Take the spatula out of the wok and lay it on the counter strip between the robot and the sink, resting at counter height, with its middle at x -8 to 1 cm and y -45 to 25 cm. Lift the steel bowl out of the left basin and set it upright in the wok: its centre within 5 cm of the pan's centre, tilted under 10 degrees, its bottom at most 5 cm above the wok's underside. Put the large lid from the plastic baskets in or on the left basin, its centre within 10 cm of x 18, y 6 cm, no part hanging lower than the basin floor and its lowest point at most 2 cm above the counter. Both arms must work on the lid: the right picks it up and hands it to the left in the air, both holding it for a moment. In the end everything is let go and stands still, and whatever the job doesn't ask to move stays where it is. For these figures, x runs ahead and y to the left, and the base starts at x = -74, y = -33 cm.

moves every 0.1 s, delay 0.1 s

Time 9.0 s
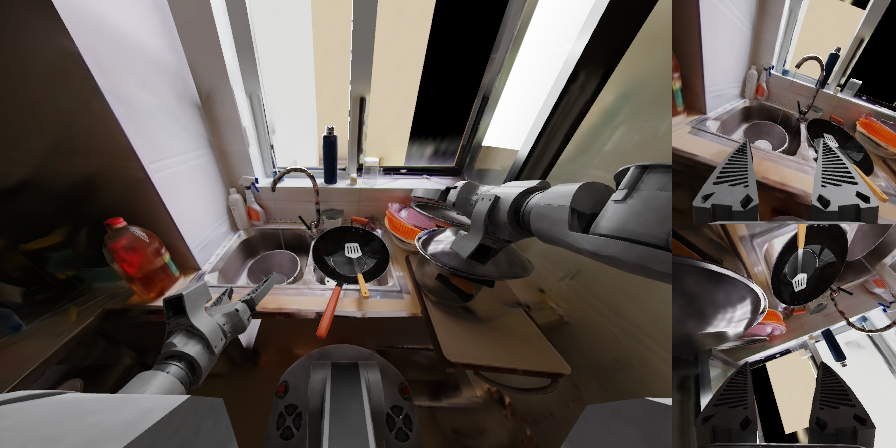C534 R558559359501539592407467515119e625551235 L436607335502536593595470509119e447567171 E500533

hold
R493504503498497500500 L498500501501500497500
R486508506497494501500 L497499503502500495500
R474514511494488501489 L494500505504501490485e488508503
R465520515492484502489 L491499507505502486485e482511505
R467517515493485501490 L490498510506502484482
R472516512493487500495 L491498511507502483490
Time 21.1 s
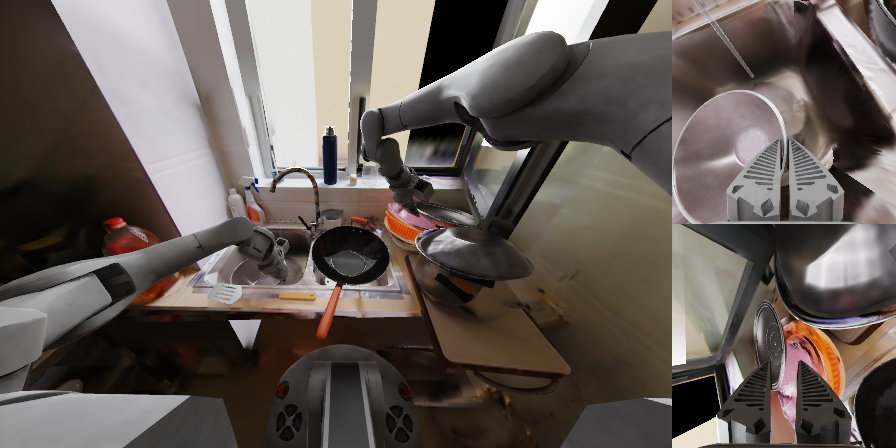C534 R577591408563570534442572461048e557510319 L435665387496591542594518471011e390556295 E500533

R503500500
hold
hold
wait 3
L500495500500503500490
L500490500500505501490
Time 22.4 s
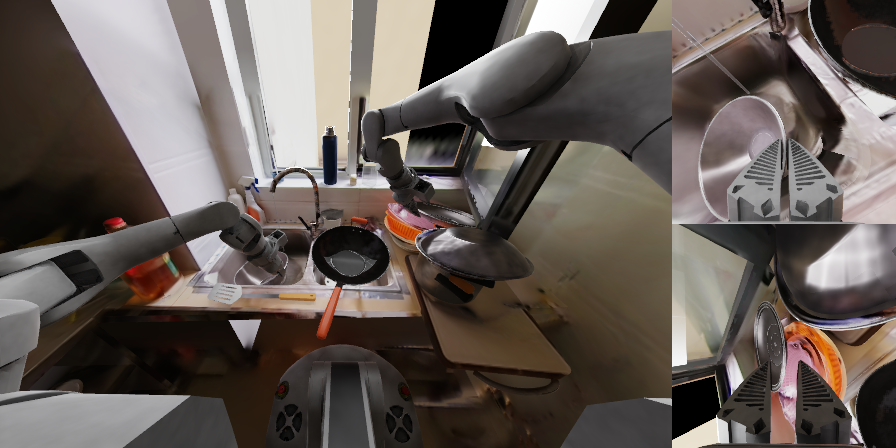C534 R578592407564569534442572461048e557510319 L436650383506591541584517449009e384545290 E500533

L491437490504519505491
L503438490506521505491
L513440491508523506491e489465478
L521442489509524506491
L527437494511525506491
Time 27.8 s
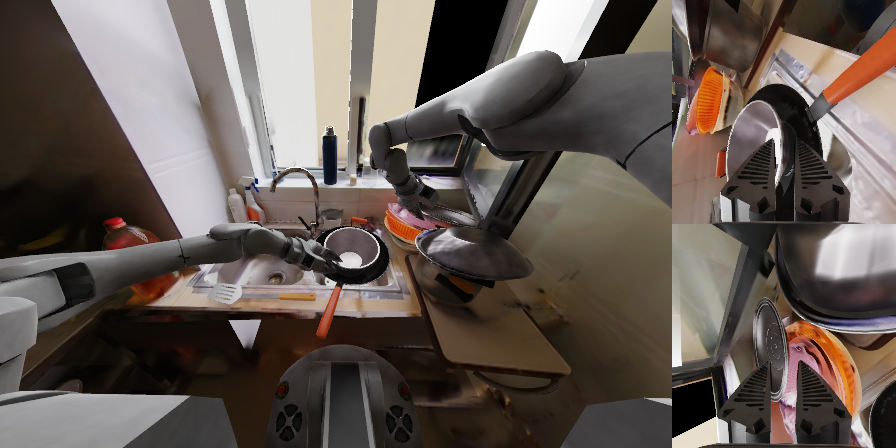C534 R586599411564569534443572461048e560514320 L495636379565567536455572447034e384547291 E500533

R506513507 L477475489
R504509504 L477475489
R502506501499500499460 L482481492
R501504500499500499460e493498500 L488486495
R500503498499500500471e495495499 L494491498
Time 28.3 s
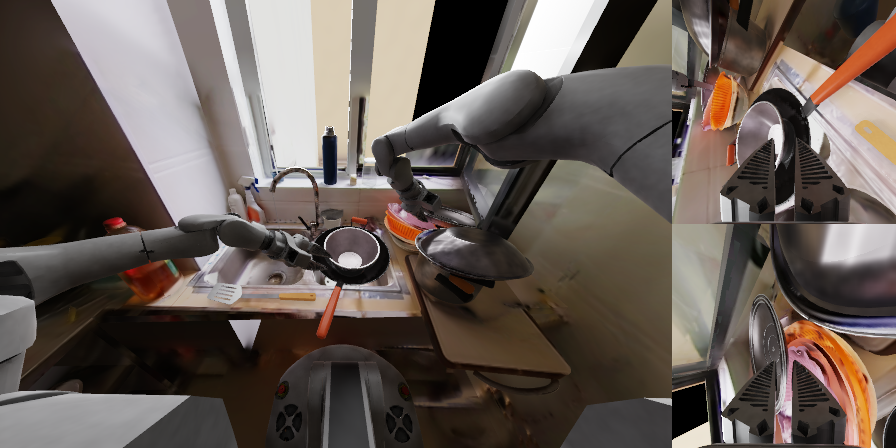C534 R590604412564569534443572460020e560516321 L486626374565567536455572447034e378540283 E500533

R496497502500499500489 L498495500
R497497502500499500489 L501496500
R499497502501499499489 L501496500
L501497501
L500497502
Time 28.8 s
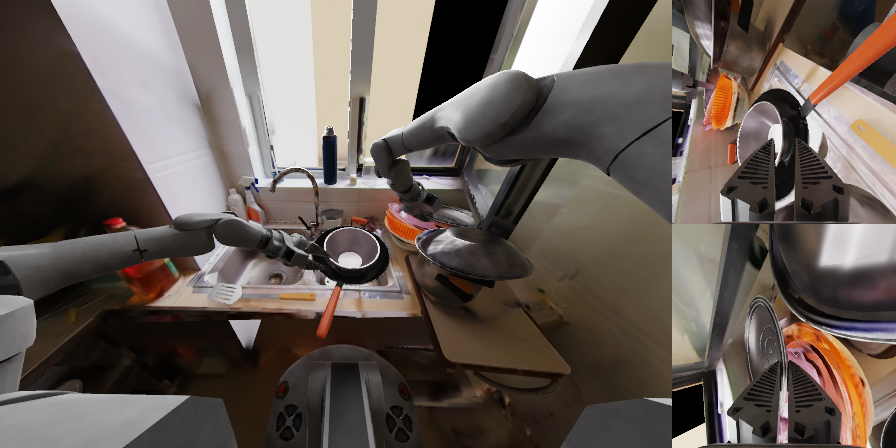C534 R589605412564569534443572460012e559515320 L485625373565567536455572447034e377538282 E500533

L500498501
hold
hold
hold
hold
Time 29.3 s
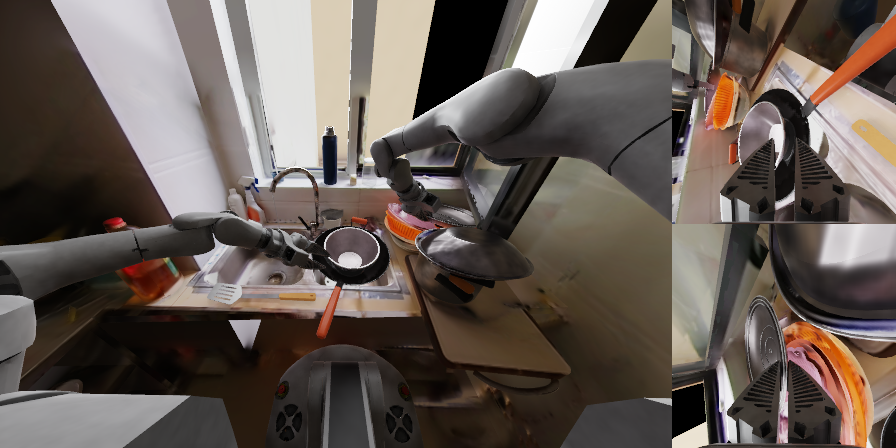C534 R589604412564569534443572460012e559515320 L485625373565567536455572447034e377538282 E500533

hold
R500497498500500501490 L501496501497497497500
R500493497501500502490 L503493502494495495500
R500484496503500503490 L503488505490490492500
R499478494504500504490 L505482507486487488500
R497473495504500508490 L507479507483485486500
R495472496503500512490e525460482 L506478508482484486500
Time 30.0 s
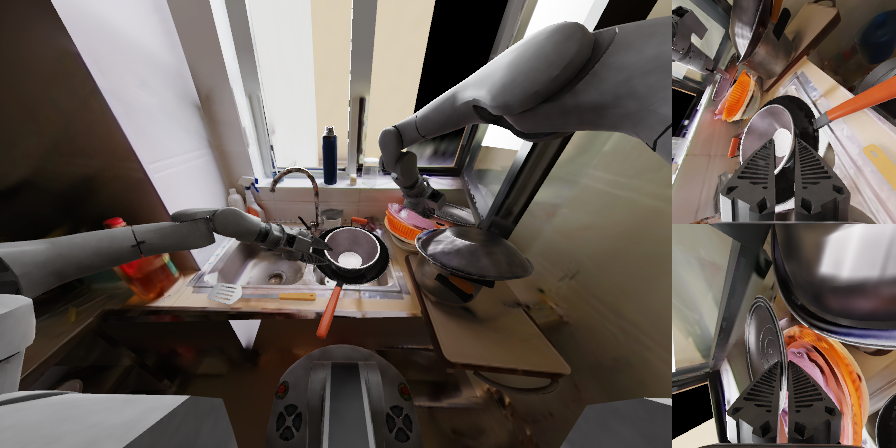C534 R589599410560571536440570462012e566504317 L488618374570563534475566429034e377538282 E500533

R491473497503499517490e531462478 L507479508482484486500
R490473498503499520490 L508479506482485486500e500504499
R484469496501495518490 L508479507482484486500e500505498
R480467493499492516490 L509487501480485486500
R473463487497487511490 L509485502480485486500
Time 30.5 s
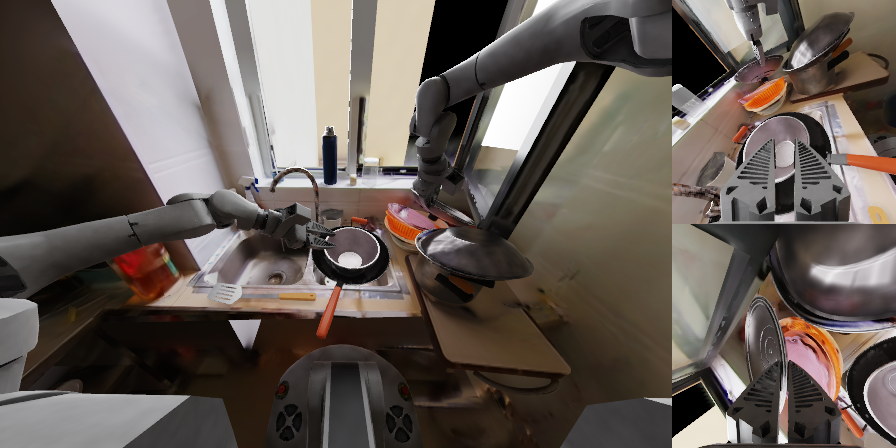C534 R582586407535584541424551460012e580489307 L492604378576554535514540409034e377537281 E500533

R470459482495483507490 L508482504481485486500
R466457480494482506490 L507482504482487484500
R467457480494484506490 L507483504484490482500
R465459476497490510490 L504488505485493480506e502518498
R463460473500496514490 L504487504486496477506e503525498
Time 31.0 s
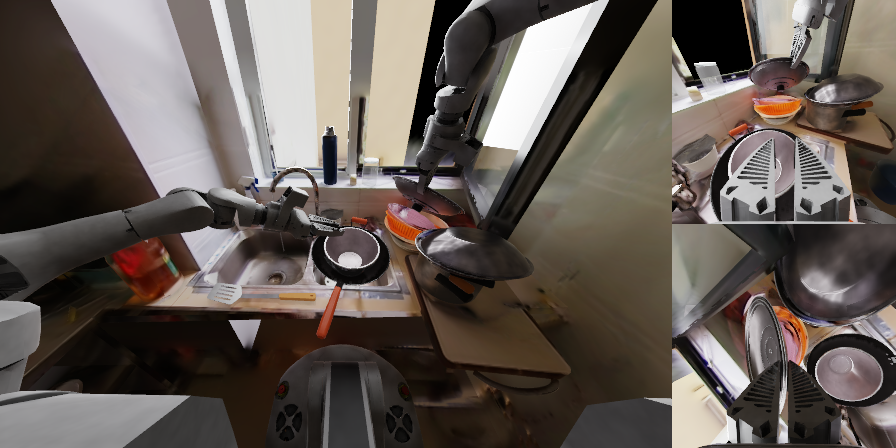C534 R568569400514591539432538437012e586478297 L497594380582544536539504408034e377538281 E500533

R462460470502502518490 L506495499484498475508
R462461467503506520490 L506492500485498475506
R465463469503507519490 L505488502486498475507
R465464471503507519490 L505488502486498475505
R464467476503507520490 L505488503486498475507
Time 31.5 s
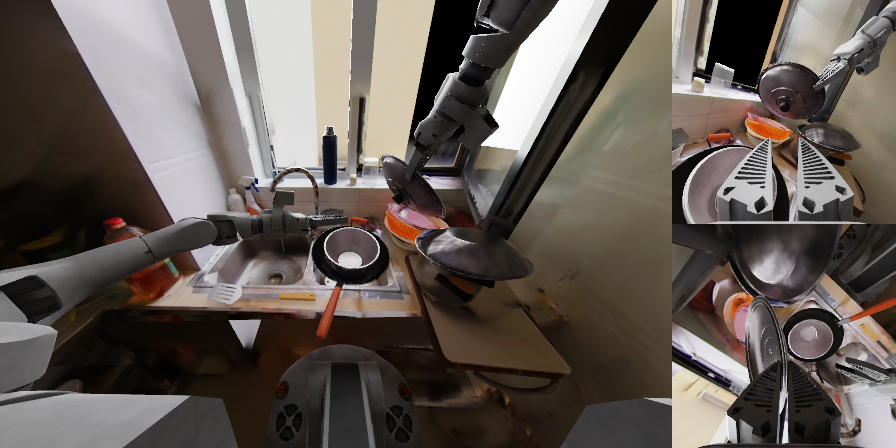C534 R547550383485589543420514441012e597473281 L500584381594510533534460415046e380550281 E500533

R465470480503507520490 L506488502487498475505
R467472483504507519490 L506488502487497475507e512535497
R467473484504507519490 L506489502486498475505e514536495
R475479489503505514490 L508492499485499475507
R483485493502503509490e512509491 L508491500485499475505
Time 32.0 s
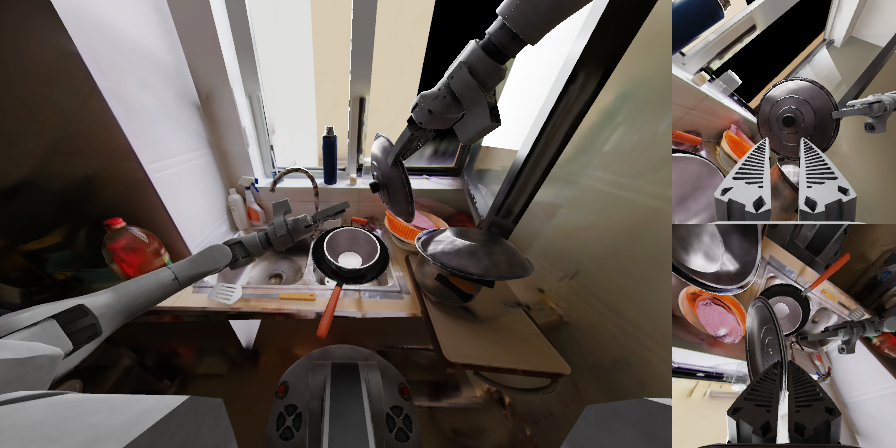C534 R529537374463578550413489452012e606474268 L502575383589476539512430430056e385565281 E500533

R492492497501501505490e507507498 L507489500487498476506
R494496498 L506489501487498477505
R496498499 L506492499490499483500
R497498500 L506495498494500489500
R498498500 L503498499497500494500
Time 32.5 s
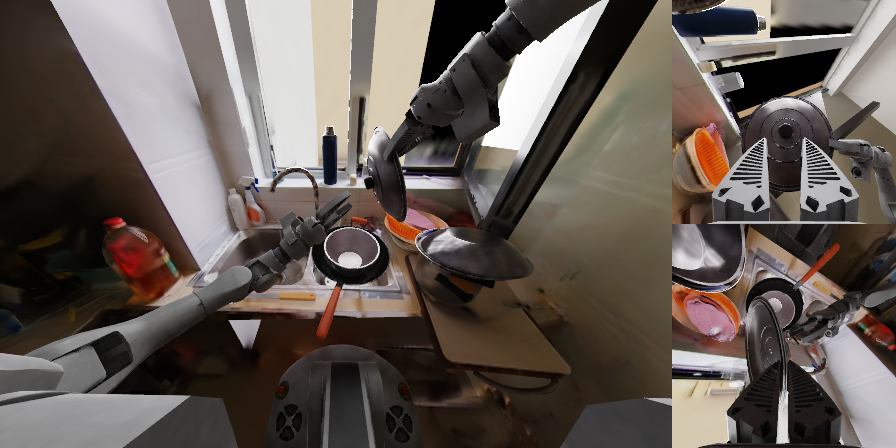C534 R527534373460575552413485454012e609476266 L504569384575455548485417446062e392577278 E500533

R498498500 L502500499e504507496
L501502499
L504506497
L504506497
L503505497
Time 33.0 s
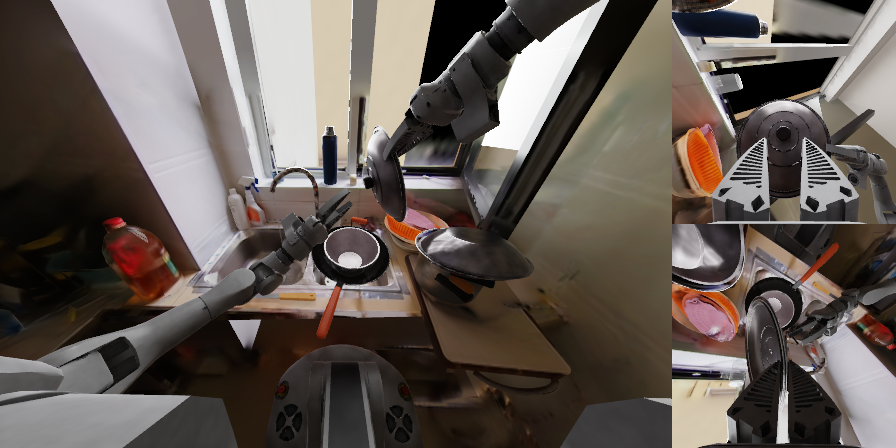C534 R526534373459575552413485454012e609476266 L504568384572452550481417447062e393580278 E500533

L503504498
L502502499
hold
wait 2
L507496504
L513491508
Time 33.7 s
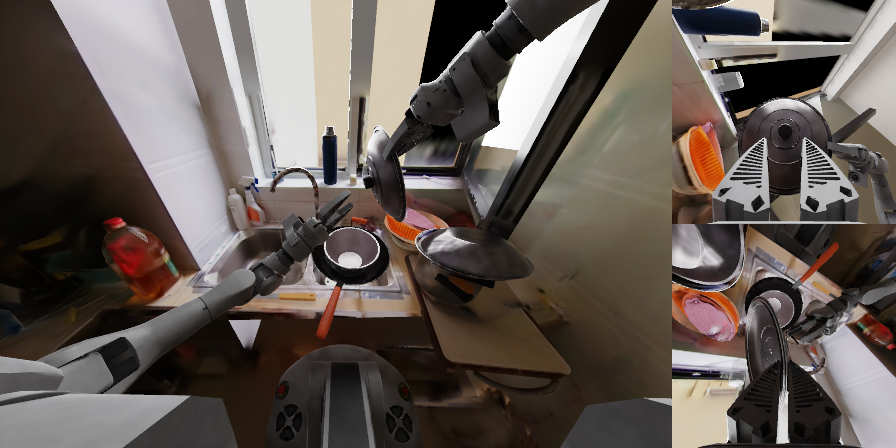C534 R526534373459575552413484454012e609476266 L505569384573453550482417448062e394580278 E500533

L522483514501501501500
L528478519
L527476518
L523479515
L515485511
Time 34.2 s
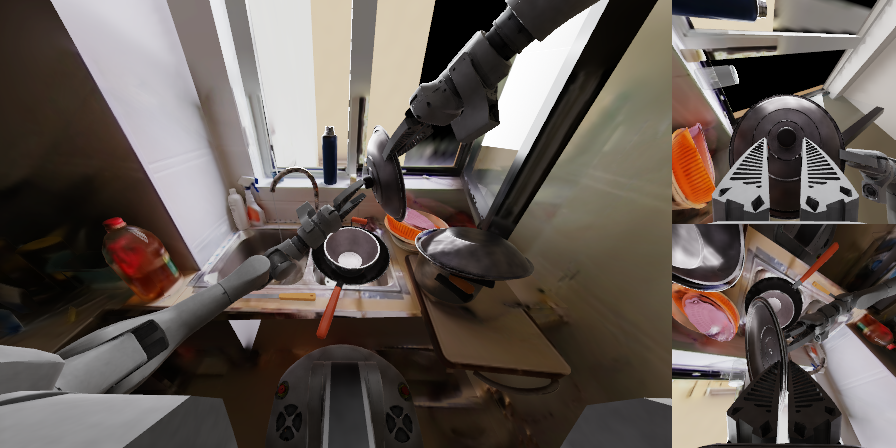C534 R526534373459575552413484454012e609476266 L517562391574454549482416448062e400581285 E500533

L510489507
L505494504501500500460
L501497502500500500460
L499498501500500500476
L499499501500500500481
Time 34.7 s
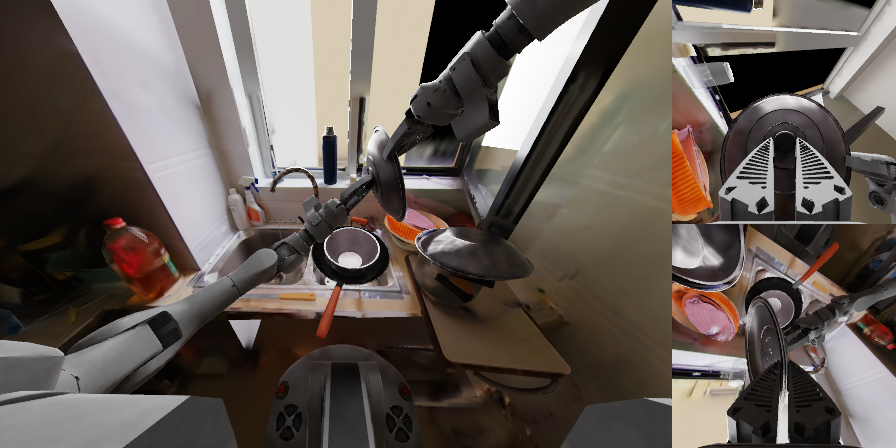C534 R526534373459575552413485454012e609476266 L521559394574454548482417448039e403581288 E500533

L499499501500500500481
L499499501500500500481
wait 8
R500501500500500500539
R500501500500500500539
R500501499500500500529
R500501499499500500506 L500498499
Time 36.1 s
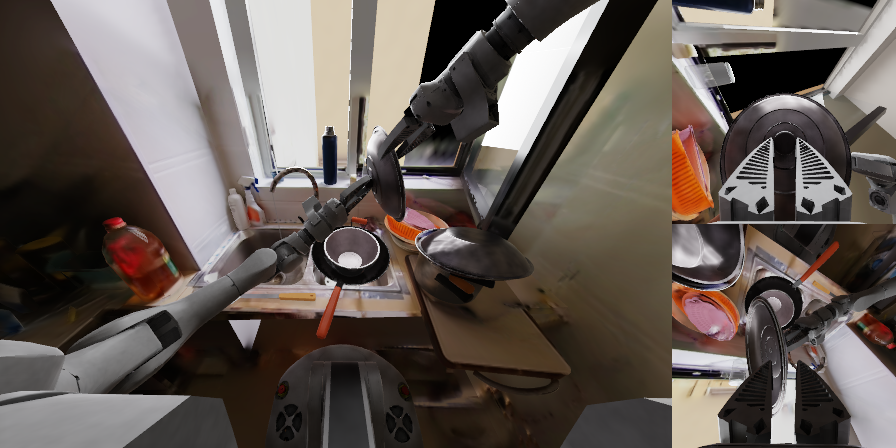C534 R526534373459575552413484454046e609476266 L520559394574454549482416448039e403580288 E500533

L500498499
hold
R500503498
R504495494
R507488490
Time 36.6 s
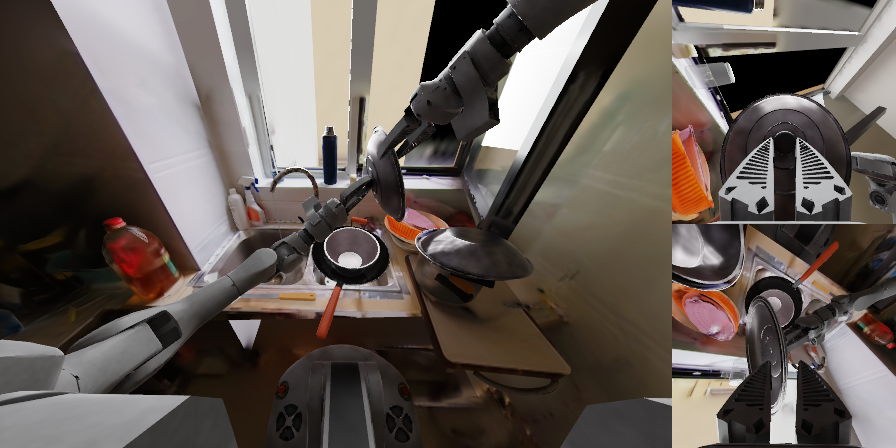C534 R527534372459575552413484454048e609476265 L520559394574454549482416448039e402580288 E500533

R515472482 L492503498500501504490
R521461476 L484507496500502507490
R519466481 L466514494499504515490
R514476487e504501490 L453521491498505521490
R508489493 L443525490499505524490
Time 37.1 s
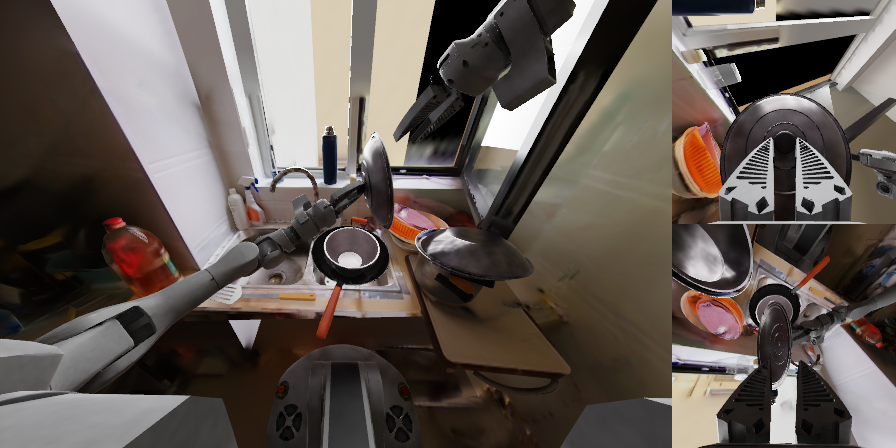C534 R532522364459575551413484453048e610474259 L514562392580462546489415449039e395574286 E500533

R503494498 L441527489499506525490
R502497500 L438525491499506526490
R502498500 L436526492499506527490e482458490
R501498500 L436524492499505526490e488466493
R501498501 L438526491498505525490
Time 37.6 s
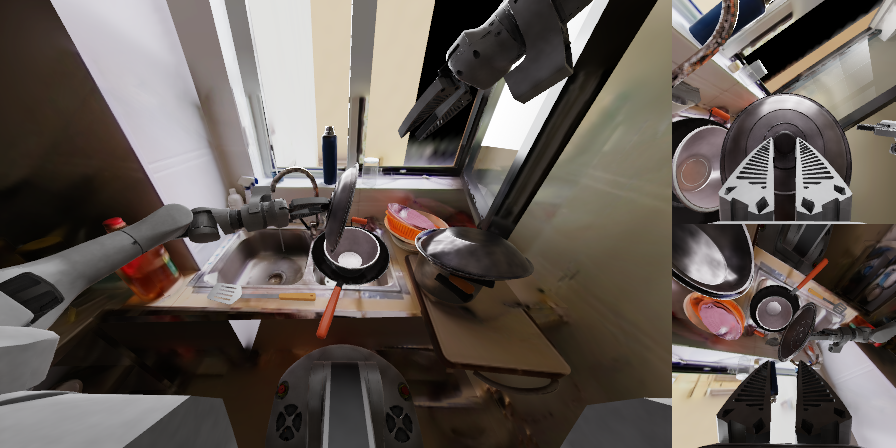C534 R534519362459575551413484454048e611475259 L482577386594506535524417450039e379548280 E500533

Re497495494 L438525491498506525490
Re497494493 L438520493498505524490
R502499502 L438517494499505524490
L439517493499506524490
L441516495500505524490
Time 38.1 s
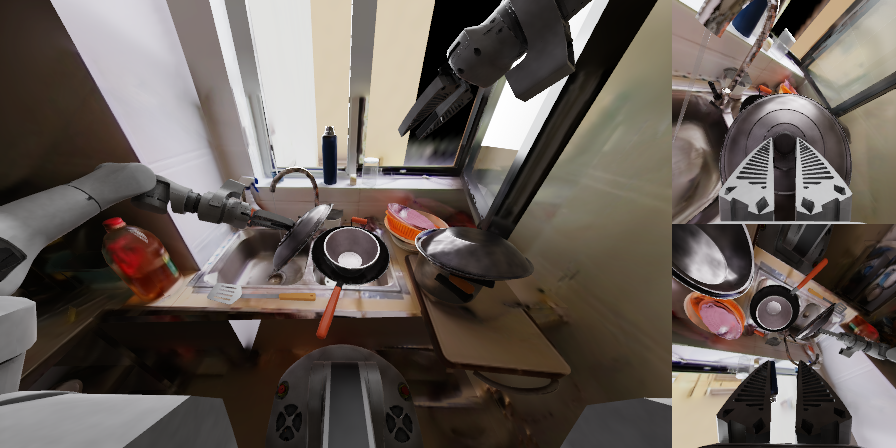C534 R534519362459575551413484453048e610474257 L454591380586545524550431448039e377535281 E500533

L443515498501505524490
L451520511504503523490
L461521524506502522490
Re497495494 L472529537509501523490
Re497494494 L480531549512501522490
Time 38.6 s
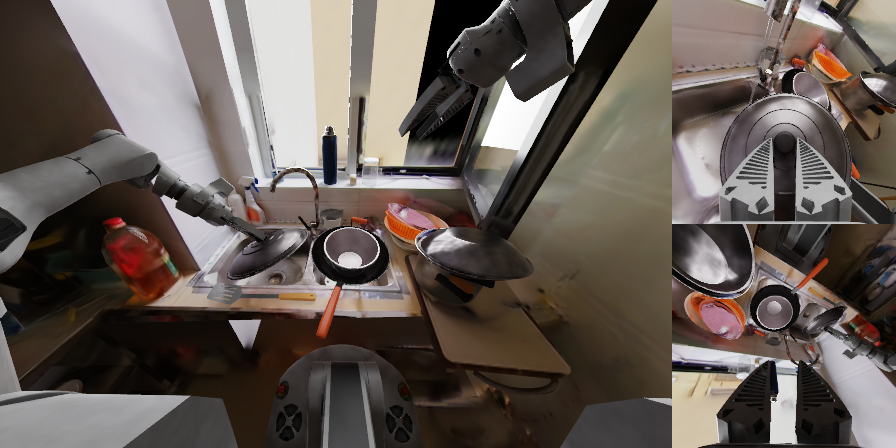C534 R534519362459575552413484454048e610474257 L427604381561577520571458443039e378527285 E500533

L483533550512501521490
L484535547511501520490
L488527534508501515490
L493518522505500509490
L494509512503500505490
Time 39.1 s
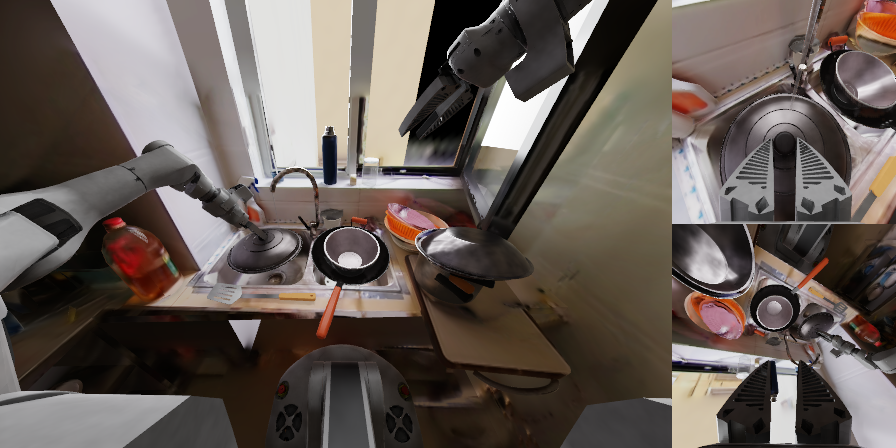C534 R534519362459575552413484454048e609472256 L418619404533588535578496438039e383531294 E500533

L496504505
L496502503
L496502503
L496501502
L496501502
L497501502
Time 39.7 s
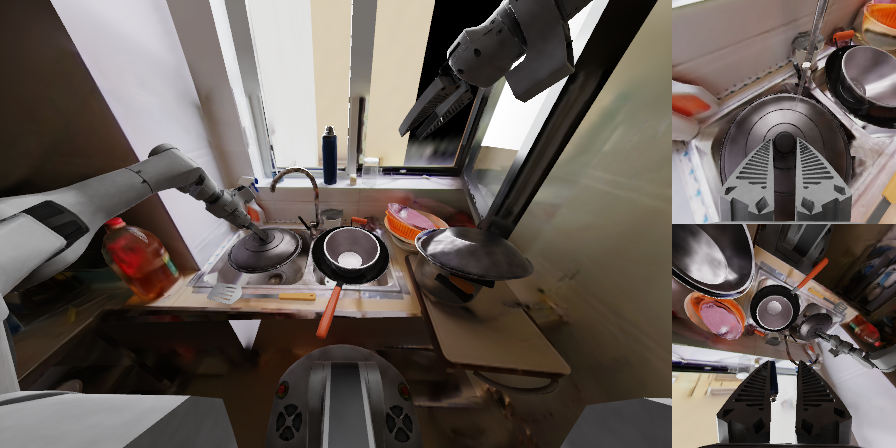C534 R534519362459575552413484454048e609472256 L418621406530588537578500437039e384532295 E500533

L498500501
hold
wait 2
L500507500
L500514500501500500490
L502527499
